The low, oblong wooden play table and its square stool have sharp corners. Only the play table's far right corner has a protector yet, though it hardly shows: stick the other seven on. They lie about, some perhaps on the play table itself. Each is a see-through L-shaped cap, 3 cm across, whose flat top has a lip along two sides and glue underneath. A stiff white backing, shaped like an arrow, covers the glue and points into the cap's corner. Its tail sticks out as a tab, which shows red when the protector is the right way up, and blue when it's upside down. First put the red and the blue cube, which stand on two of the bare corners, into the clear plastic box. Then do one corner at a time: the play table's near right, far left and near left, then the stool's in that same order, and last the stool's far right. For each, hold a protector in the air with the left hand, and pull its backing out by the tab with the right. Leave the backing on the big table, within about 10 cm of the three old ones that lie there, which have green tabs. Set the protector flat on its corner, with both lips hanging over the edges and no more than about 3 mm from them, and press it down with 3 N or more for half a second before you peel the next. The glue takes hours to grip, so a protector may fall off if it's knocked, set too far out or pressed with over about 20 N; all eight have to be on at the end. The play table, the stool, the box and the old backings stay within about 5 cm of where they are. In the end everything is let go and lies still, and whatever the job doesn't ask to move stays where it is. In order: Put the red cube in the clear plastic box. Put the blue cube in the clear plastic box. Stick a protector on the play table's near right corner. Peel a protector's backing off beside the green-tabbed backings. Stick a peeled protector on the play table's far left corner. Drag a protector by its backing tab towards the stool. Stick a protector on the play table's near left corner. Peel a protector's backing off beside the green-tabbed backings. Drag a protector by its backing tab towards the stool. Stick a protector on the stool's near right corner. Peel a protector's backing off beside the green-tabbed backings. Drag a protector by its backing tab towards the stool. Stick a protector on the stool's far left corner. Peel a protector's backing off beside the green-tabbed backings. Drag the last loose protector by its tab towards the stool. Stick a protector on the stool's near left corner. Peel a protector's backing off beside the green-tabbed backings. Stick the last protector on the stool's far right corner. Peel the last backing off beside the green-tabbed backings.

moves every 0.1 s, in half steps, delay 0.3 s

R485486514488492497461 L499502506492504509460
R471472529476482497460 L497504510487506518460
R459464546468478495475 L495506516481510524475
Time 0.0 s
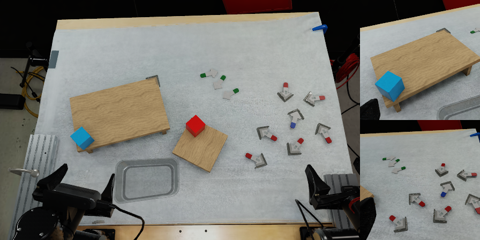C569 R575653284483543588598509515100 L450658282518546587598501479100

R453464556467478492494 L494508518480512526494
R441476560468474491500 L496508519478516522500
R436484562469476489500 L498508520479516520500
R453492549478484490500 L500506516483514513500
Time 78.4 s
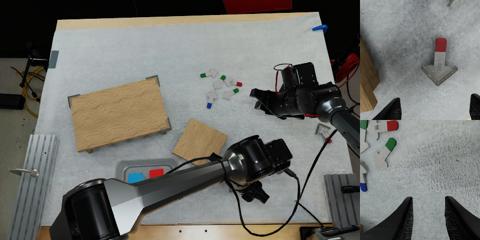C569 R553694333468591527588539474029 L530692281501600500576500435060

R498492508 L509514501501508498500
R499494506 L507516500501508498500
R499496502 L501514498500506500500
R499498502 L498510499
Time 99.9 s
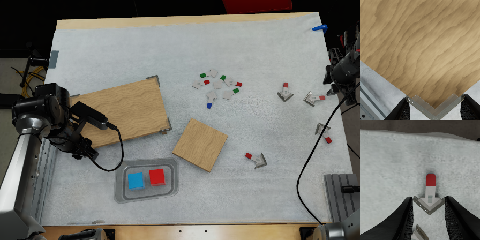C569 R601693347499600502512502401028 L431691303499600499587500451044

R504520498 L505524491495502497490
R504516498 L505524491495502497490
R501510498 L505524491495502497490
R501504498 L505524491495502497490
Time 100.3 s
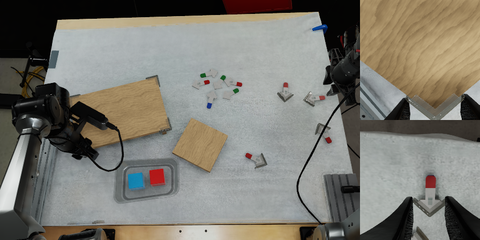C569 R601694347499600502512502401028 L431691303499600499587500451044

L505524491495502497490
L505524491495502497490
L505524491495502497490
L505524491495502497490
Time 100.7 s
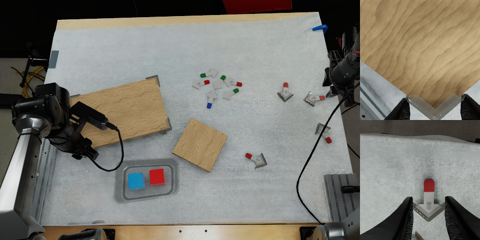C569 R602695347500600501511501401028 L431691303499600499587500451044

R503528499 L505510499499502497517
R504558498500504500500 L503494506505502499517
R504564498 L503490506504502498514
R503554499 L503486502
R502530501 L503464499
R502516504 L505452496
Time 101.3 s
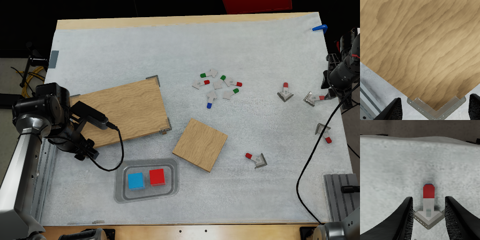C569 R602701346500600501510501401028 L431691304499600499587500451059

R501510503 L504446493
R501506503 L504460493
L505466491
L505468491
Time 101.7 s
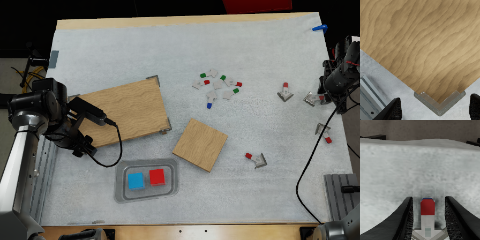C569 R602706346500600501509501400028 L430687305499600500587501451059

L507468492
L506470494
L506474494
L504474493
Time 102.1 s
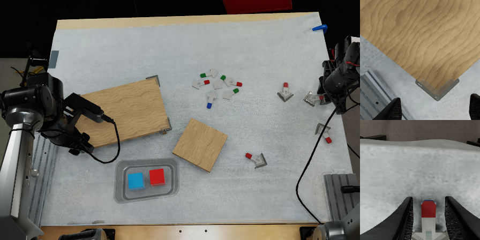C569 R602707346500600501509501400029 L430682305499600500587501451059

L505476491
L505476491
L507482492
L506488494
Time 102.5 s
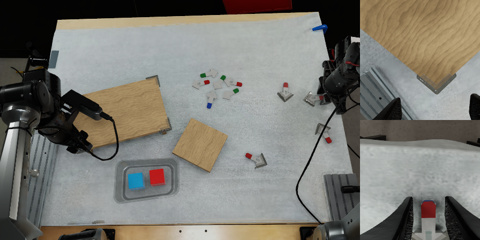C569 R602707346500600501509501400029 L430678305499600500587501451059

L506492494
L504492493
L504492493
L506492494
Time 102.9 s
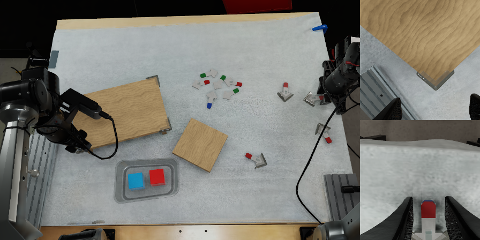C569 R602707346500600501509501400029 L430677305499600500587501451059

L505494496
L504498498
hold
hold
hold
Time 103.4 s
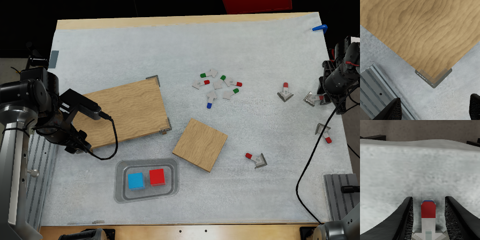C569 R602707346500600501509501400029 L431676304500600500587500451059

hold
R500500500500500500472 L527504493500506500500
R500500500500500500472 L557510487500512500500
R500500500500500500486 L577514480499516502500
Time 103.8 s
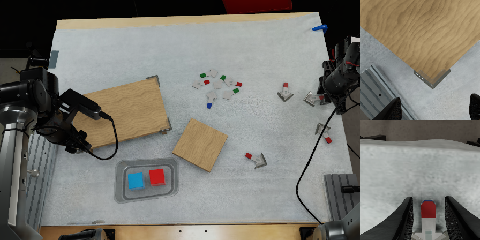C569 R602707346500600501509501400029 L431676304500600500587500451059

R500500500500500500490 L582518479499514502500
R500498500500500500490 L581516481500514500500
R500496500500500500490 L581516485502514501500
R486476485 L574516488502512501500
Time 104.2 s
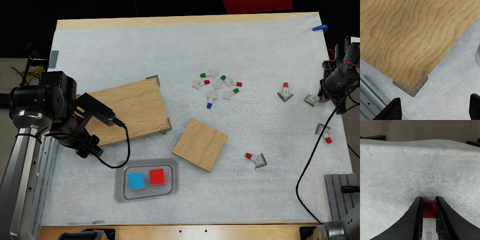C569 R602707346500600501509501400011 L440676302500600500582500443059

R471454471500498500490 L567514489502510501500
R464444463 L554512490502508501500
R450456447499496502490 L552512491502508501500
R440476437497494501490 L552514491502508501500
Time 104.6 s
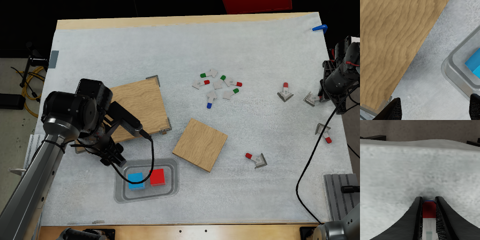C569 R602706346500600501509501400011 L453678298500600500576500435059

R433490428497494501490 L553516492500508500500
R452494448 L537514496
R453494454 L538516495499504502500
R448494451502496501490 L544516493499506502500
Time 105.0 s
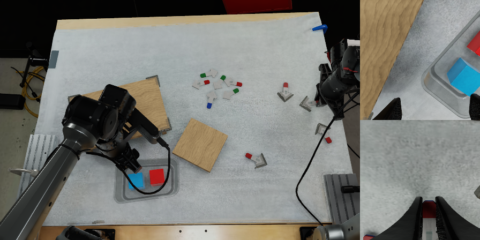C569 R594700338500600500511500401011 L462679296500600501572500430059

R439496438 L552516491500508500500
R453496454 L539514497
R451496453502496501490 L540514498500506500500
R447496448502494501490 L546514497500506500500
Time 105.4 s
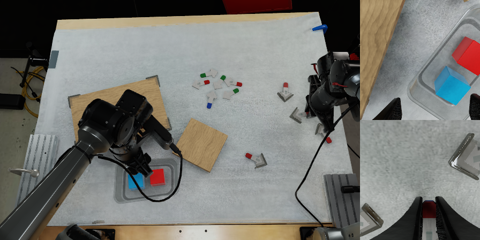C569 R586700329500600500512500401011 L469680295500600500568500427059

R437496437 L554514495500508500500
R454498452 L542512499
R454498452500496500490 L543512498500506500500
R450498447 L548512498500506500500
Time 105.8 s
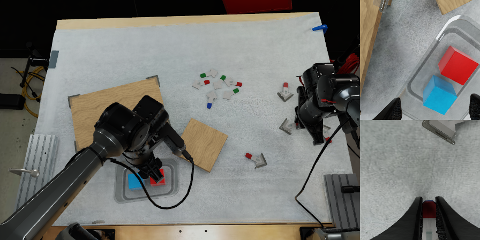C569 R578699321500600500515500401011 L476681293500600500564500423059

R440498437500496500490 L556512496502508501500
R455498450 L543510498
R455498450502496501490 L527508502
R451498445 L513506505
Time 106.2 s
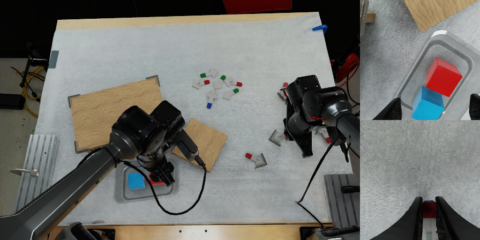C569 R570699313500600499517499401011 L482682291500600500560500420059

R441498435502496501490 L508506507
R457500451 L505506508
R458500450500496500490 L505508508
R452500444 L505508508
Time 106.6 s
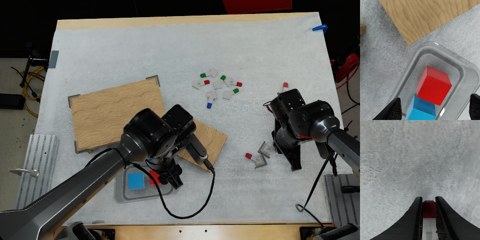C569 R562699305500600500519500402011 L486683290500600500558500419059

R441500435499496502490 L504506505
R444504434 L502502504
R451506441499498502490
R461506449
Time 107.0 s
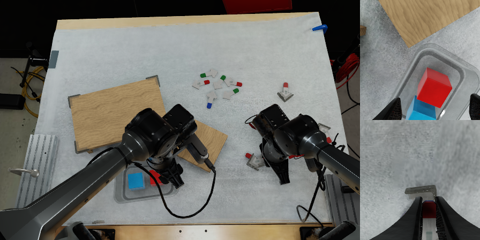C569 R553699297500600500521500402011 L487683291500600500559500419059

R468512460500498500490
R477516468
R485518475
R490520478498498499490
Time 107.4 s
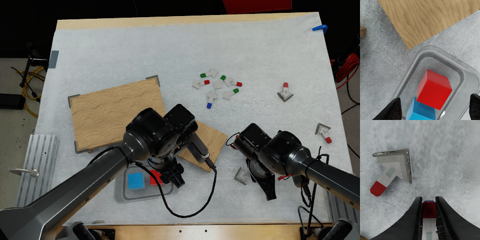C569 R545700288500600500523500403011 L487684291500600500559500419059

R496522484
R500524488
R502524489
R502524489
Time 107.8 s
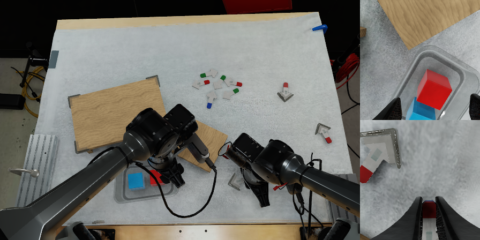C569 R542702285499600501523501403011 L487684291500600500559500419059

R503522490
R503516490
R505510491
R506508490
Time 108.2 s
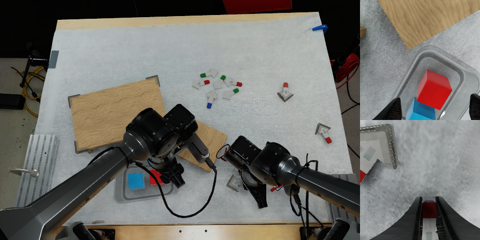C569 R541705285499600501523501403011 L487684291500600500559500419059

R506508490
R506508490
R505506491
R504506493
R501504494
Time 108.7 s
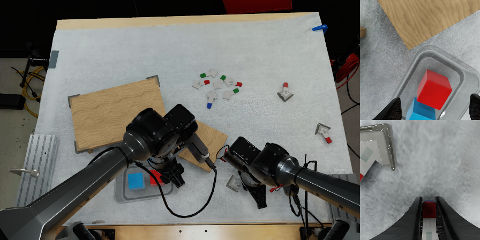C569 R541706285499600501523501403011 L487684291500600500559500419059

R500502496
hold
hold
hold
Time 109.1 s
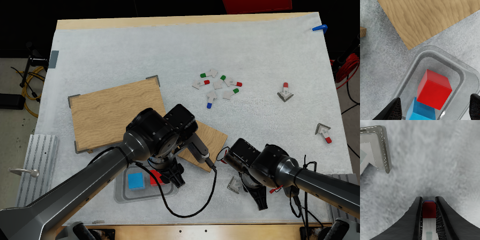C569 R542706284500600500524500403011 L487684291500600500559500419059

R500500500500500500519
R500500500500500500519
R500498500500500500514
R500496500
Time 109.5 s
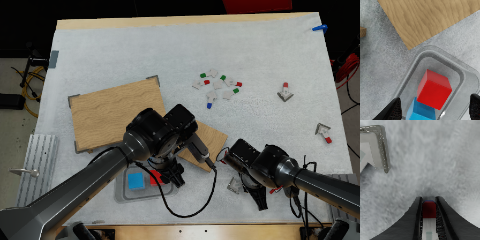C569 R542706284500600500524500403013 L487684291500600500559500419059

R518472501498502499500 L527504493500506500500
R536448503496504500500 L554508488498512499500
R539440505496506500500 L559508486499514497500
R553450505489512498500 L566508486501514498500
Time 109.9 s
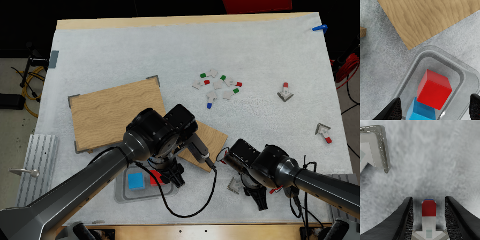C569 R542706284500600500524500403029 L487684291500600500559500419059

R567464505483516497500 L569508485501514498500
R568474503482518499500 L566508486500514500500
R572478503480518498500 L566508486500514500500
R577480504480520498500 L569508485501514498500
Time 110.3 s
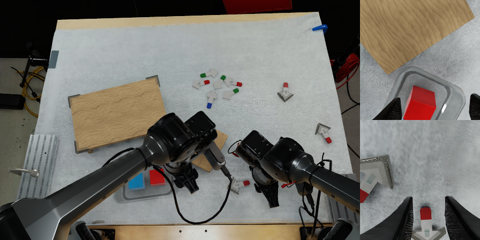C569 R549700285502600496517496402029 L497685289500600500552500414059

R570482504482518499500 L565508485501514498500
R572482503482520499500 L565508485501514498500
R576482505480520498500 L565508485498514499500
R571486505480518498500 L559508486498512499500
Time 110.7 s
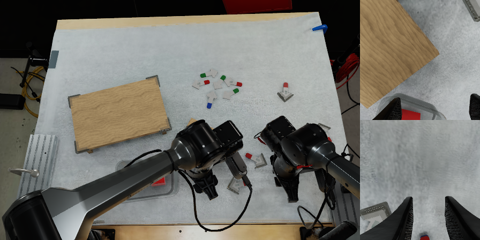C569 R562698285505599485504484401029 L509687286500600500544500410059

R575488503480518495500 L557506487498512499500
R580488503480520495500 L553508485498512499500
R572488503482518494500 L543506486498510499500
R568488503482516494500 L539508486498510499500
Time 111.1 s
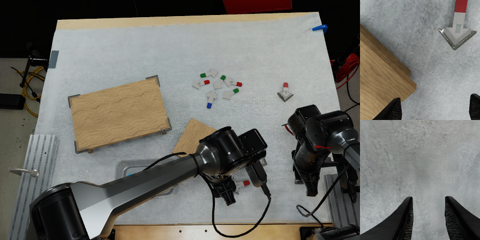C569 R574696286503597474492475404029 L519688285500600501537501407059

R562488502484514495500 L535508488497508501500
R553488501487512495500 L529506490497508501500
R547490500489508496500 L522510490497508501500
R539490500490508497500 L512512491497506501500
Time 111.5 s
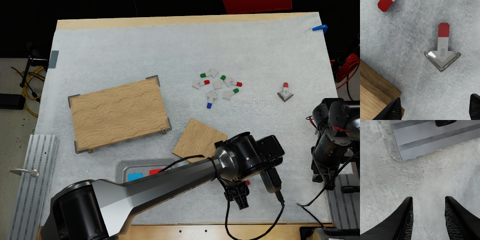C569 R585695287502594465480466408029 L527690283501600501532501405059

R533490499490506497500 L510514492497506501500
R528490500492504498500 L509512493498506499500
R523492500492504498500 L508510495498506499500
R523492500494504499500 L506510497498506499500
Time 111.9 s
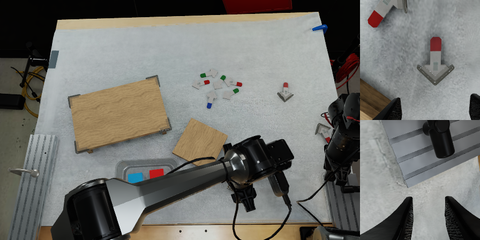C569 R592694287502591460473462412029 L531692282500600501529501404059

R523492500494504499500 L504512498498506499500
R523492500494504499500 L502514497498506499500
R519492500 L501510498
R513494498 L498508496
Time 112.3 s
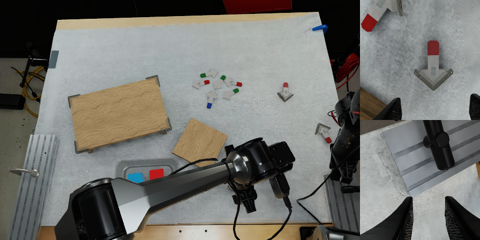C569 R595694287501590457469459414029 L532694282500600501528501404059

R508494498 L496506495
R505494499 L496504495
R505494499 L496504495
R505494499 L496504495
